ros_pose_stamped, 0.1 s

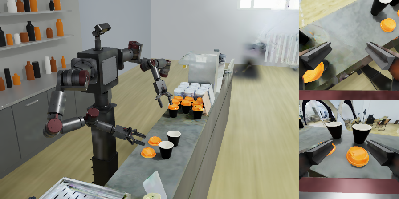R 409 -293 74, 90 29 -34, 31 -95 0, 81. L 418 129 141, 44 -28 -85, -52 -85 2, 82. Camera 939 -1679 884, -32 88 -34, 94 34 0
right_pose: {position: {x: 0.4093, y: -0.2926, z: 0.0741}, orientation: {x: -0.809, y: -0.127, z: -0.568, w: 0.088}}
right_gripper: {position: 0.0808}
left_pose: {position: {x: 0.4176, y: 0.1293, z: 0.1411}, orientation: {x: 0.927, y: -0.260, z: 0.258, w: 0.080}}
left_gripper: {position: 0.0818}

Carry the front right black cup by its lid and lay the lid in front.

right_pose: {position: {x: 0.4082, y: -0.2923, z: 0.0703}, orientation: {x: -0.810, y: -0.126, z: -0.566, w: 0.089}}
right_gripper: {position: 0.0822}
left_pose: {position: {x: 0.4154, y: 0.1957, z: 0.1412}, orientation: {x: 0.941, y: -0.221, z: 0.247, w: 0.064}}
left_gripper: {position: 0.0826}
